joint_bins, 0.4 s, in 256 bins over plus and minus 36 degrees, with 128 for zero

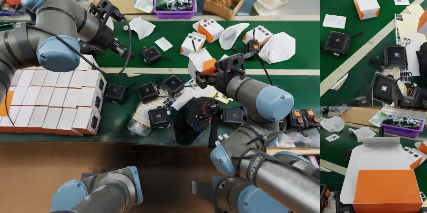R joints -52 -75 -150 8 80 7, 461 -152 225, 75 34 -57, 42 -91 1, 61. L joints -75 -80 -113 -70 61 57, 493 141 281, 25 -45 -86, -72 -68 16, 30. Camera 76 8 752, 40 2 -92, 2 -100 -2

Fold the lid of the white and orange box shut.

128 128 128 128 128 128 59 198 173 60 164 80 160 88
